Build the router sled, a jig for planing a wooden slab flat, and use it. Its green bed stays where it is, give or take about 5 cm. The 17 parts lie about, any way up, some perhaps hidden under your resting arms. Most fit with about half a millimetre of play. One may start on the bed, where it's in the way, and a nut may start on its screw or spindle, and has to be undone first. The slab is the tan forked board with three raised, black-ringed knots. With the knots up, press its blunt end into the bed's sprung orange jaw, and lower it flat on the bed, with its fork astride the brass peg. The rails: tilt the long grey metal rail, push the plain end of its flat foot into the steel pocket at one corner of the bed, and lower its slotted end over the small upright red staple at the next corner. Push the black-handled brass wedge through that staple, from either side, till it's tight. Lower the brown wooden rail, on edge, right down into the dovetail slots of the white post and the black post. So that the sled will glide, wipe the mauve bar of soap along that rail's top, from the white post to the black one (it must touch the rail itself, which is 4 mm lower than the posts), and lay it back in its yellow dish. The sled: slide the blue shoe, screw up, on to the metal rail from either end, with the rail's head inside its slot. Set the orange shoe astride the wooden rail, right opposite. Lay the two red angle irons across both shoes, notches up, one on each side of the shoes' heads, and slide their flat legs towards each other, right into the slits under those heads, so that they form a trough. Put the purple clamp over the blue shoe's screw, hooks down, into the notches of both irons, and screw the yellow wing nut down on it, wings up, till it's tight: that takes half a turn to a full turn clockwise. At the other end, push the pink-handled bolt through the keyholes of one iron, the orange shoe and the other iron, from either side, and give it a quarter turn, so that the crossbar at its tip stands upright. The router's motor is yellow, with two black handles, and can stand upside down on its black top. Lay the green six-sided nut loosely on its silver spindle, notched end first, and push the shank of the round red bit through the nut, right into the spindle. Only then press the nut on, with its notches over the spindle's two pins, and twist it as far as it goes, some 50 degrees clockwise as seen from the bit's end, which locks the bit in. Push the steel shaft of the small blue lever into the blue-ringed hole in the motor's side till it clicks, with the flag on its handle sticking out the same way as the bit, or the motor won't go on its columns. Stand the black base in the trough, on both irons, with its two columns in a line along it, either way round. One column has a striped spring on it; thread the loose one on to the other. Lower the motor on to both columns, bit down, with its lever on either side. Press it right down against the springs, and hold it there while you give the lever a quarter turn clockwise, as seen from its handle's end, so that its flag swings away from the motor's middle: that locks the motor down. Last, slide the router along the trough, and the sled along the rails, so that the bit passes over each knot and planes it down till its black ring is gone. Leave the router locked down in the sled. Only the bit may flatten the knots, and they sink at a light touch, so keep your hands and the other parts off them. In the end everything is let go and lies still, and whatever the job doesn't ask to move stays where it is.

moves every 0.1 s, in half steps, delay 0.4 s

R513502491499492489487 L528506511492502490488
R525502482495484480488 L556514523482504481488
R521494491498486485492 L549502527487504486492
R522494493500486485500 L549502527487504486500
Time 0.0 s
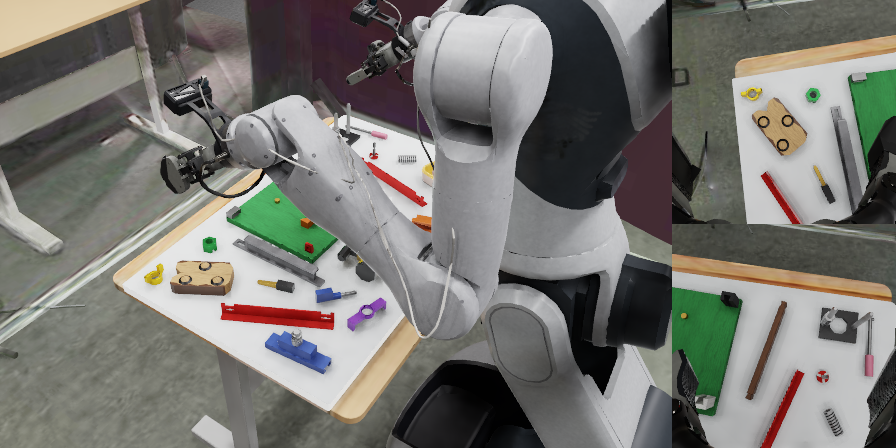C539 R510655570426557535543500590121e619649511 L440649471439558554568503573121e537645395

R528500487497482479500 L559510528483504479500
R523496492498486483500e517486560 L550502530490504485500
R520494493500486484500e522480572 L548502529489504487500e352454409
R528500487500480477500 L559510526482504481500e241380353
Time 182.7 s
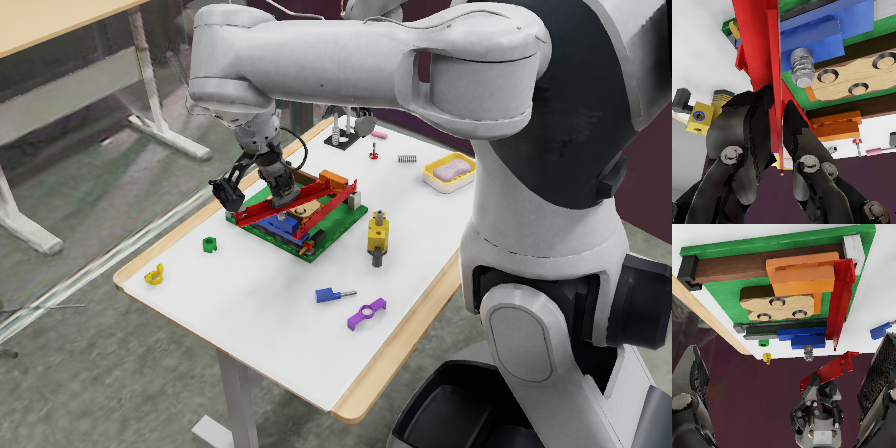C539 R504681548476593472573498431108e546554535 L476688498522597514445500584003e470580426

L502524563500478500498
L502514538500488500498
L500518525500492500498e512536511
L498522524500490500497e514542510
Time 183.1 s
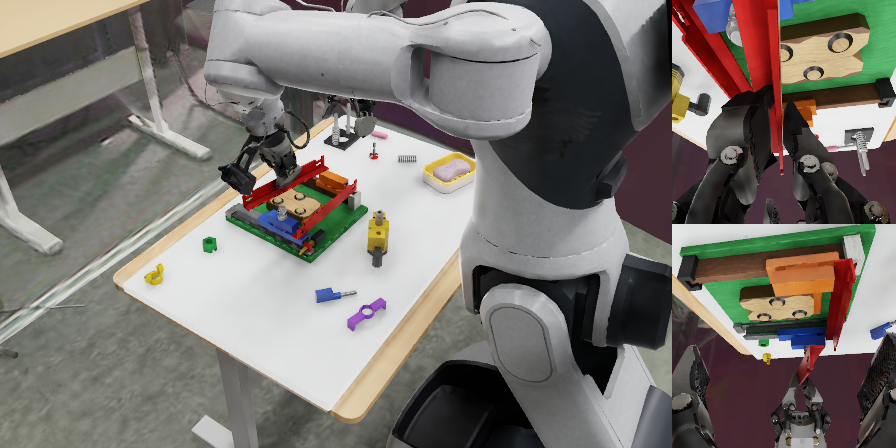C539 R504681548476593472573498431108e546554535 L476687512518597518431499572003e474581436

L504526524501490498497
L503520521502492501498
L500514516502494501498
L501510513500496500497
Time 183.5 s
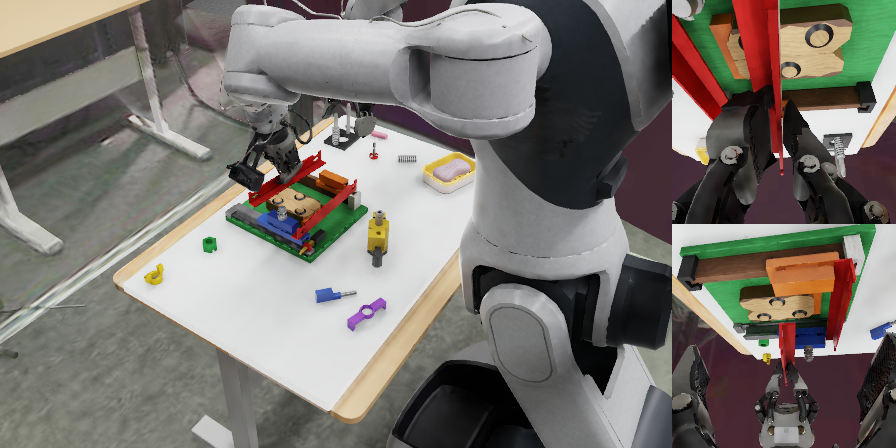C539 R504681548476593472573498431108e546554535 L476691520516597519424499565003e478587442

L501510513500496500498e511526505
L501510513e512528503
L503510511501494498497
L501508511
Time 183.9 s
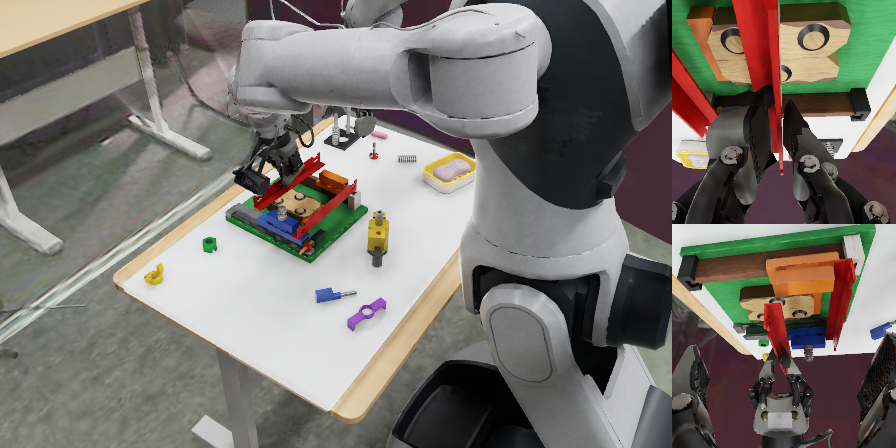C539 R504681548476593472573498431108e546554535 L476695524515597521421499561003e481592444

L500506508
L499502504
hold
hold
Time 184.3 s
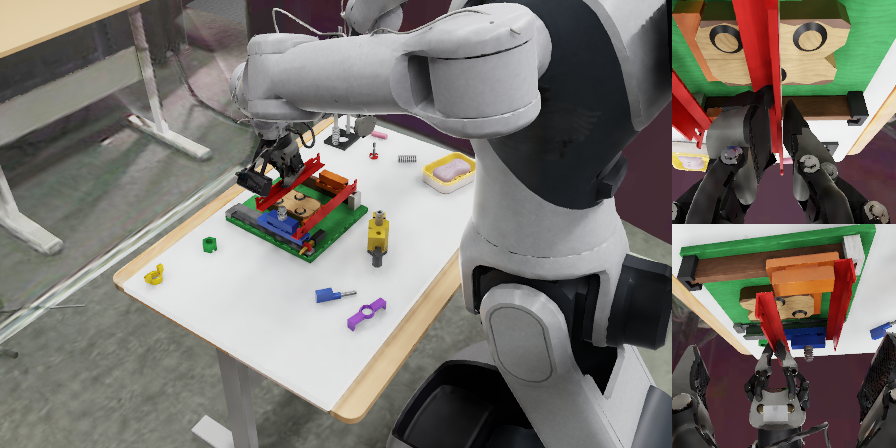C539 R504681548476593472573498431108e546554535 L476697526514597521419499559003e483596446

hold
L498504499
L500510500500498500497
L500514500
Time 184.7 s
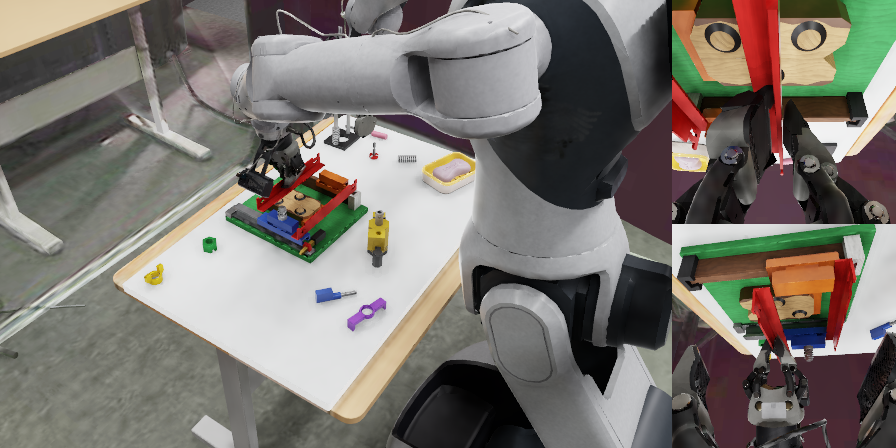C539 R504681548476593472573498431108e546554535 L476698526514597521419499559003e484597447

L502516501
L501516498
L501512498
L501512498
L500514500
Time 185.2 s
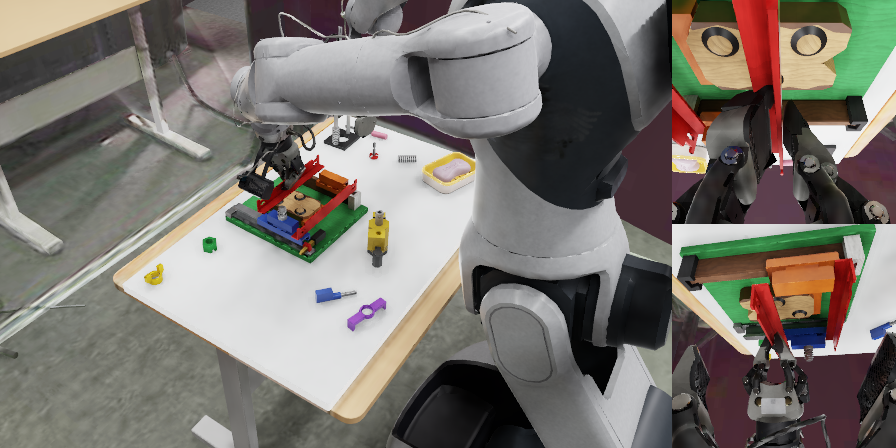C539 R504681548476593472573498431108e546554535 L476700527514597521419499558003e485598447

L501514498
L501512498
L501514498
L500512500
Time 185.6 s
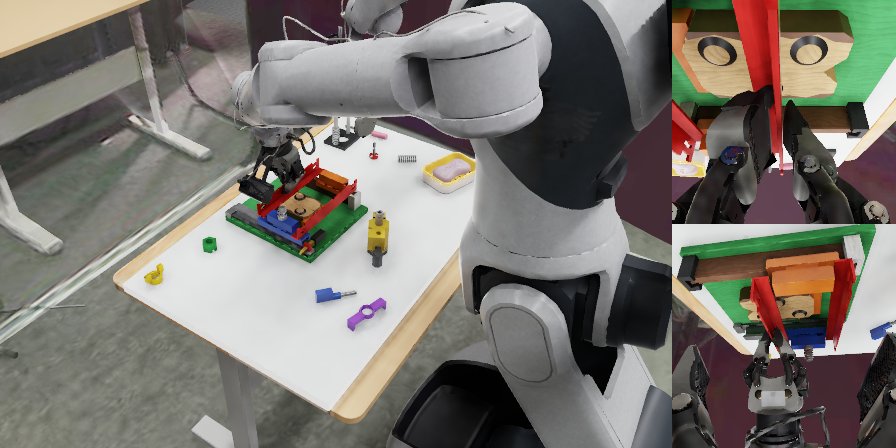C539 R504681548476593472573498431108e546554535 L476702527514597521419499558003e486600448

L501510498
L500504500
hold
hold
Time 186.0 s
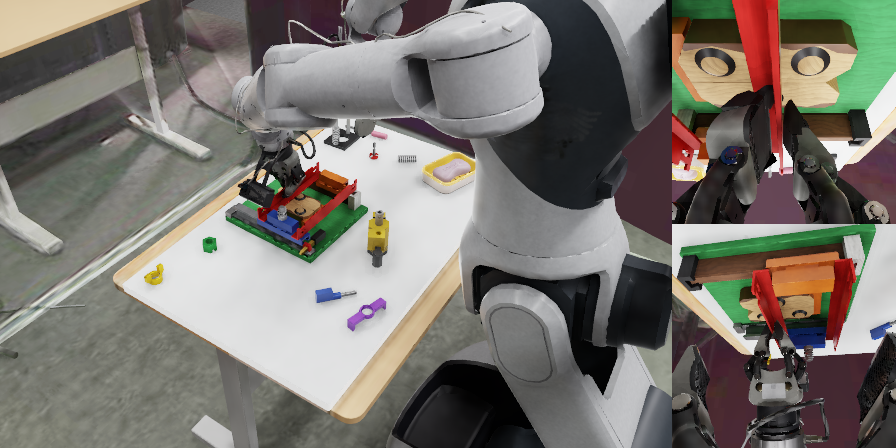C539 R504681548476593472573498431108e546554535 L476705527514597521419499558003e488601449

hold
hold
L503502495
L508502492
